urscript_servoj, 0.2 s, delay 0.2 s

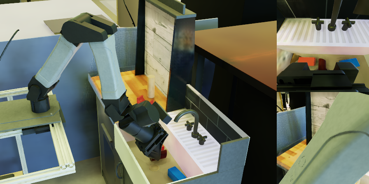R joints -41 127 47 25 -29 -33, 333 -211 27, 70 2 -71, 2 -100 -1, 25. Camera -40 -1031 761, 31 82 -48, 93 -36 0
servoj([-0.7194, 2.2141, 0.8259, 0.4435, -0.5015, -0.5696])
rq_move(170)

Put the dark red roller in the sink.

servoj([-0.7208, 2.2168, 0.8209, 0.4437, -0.4825, -0.5498])
rq_move(255)
